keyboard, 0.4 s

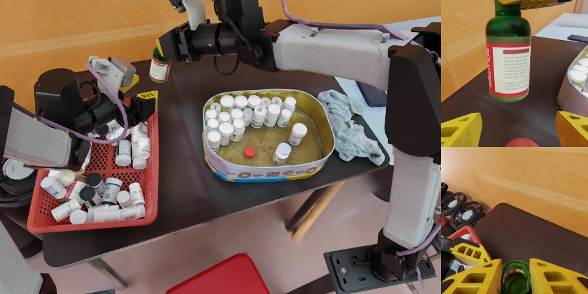R -78 433 514, -85 39 34, 46 26 85, 21. L -123 510 455, 65 17 74, 75 0 -66, 57. Camera 640, 7 85 52, 100 -8 0

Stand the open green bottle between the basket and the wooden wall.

R> a38 f2 w29 i4 e5 l7 x14 L> a27 r6 s28
